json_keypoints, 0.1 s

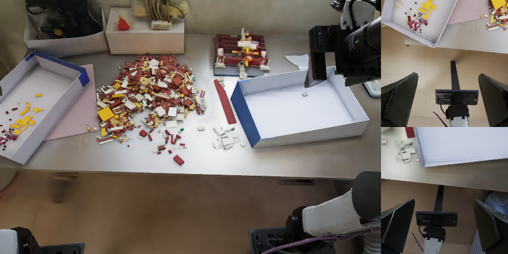R 275 -353 314, 46 1 -89, 1 -100 -1, 87. L 276 353 320, 48 1 -88, -1 -100 -2, 87. Camera -79 -9 730, 52 -9 -85, -8 -100 5
{"right": {"points": [219.5, -355.2, 420.8, 274.4, -300.0, 315.0, 275.0, -406.9, 313.5]}, "left": {"points": [218.2, 352.3, 424.9, 275.2, 299.9, 318.7, 276.3, 406.9, 320.4]}}

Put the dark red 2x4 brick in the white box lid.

{"left": {"points": [216.6, 343.3, 420.6, 274.7, 311.8, 314.9, 274.6, 378.7, 316.1]}}
